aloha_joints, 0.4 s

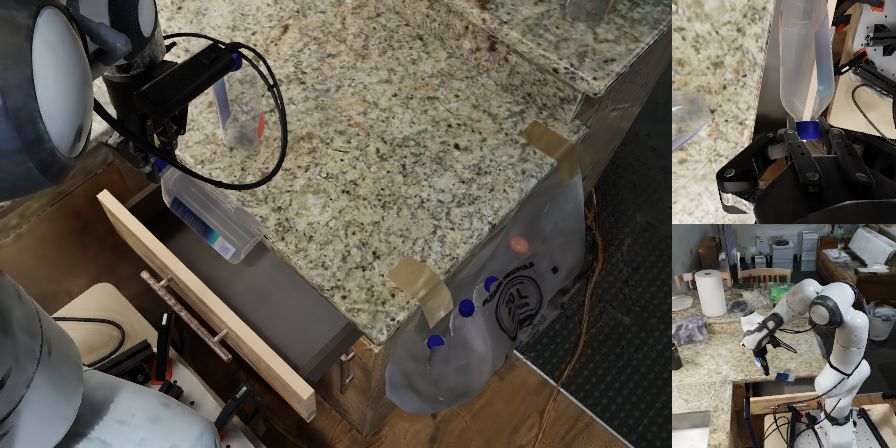R joints 26 -1 22 -140 -1 125 -53, 276 302 98, -15 -20 -97, -96 -19 19, 31. Camera 63 -240 854, 36 35 -86, 70 -72 0
[0.454, -0.012, 0.384, -2.443, -0.011, 2.182, -0.918, 0.36]

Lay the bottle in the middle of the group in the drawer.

[0.492, 0.133, 0.402, -2.468, -0.151, 2.321, -0.742, 0.00]
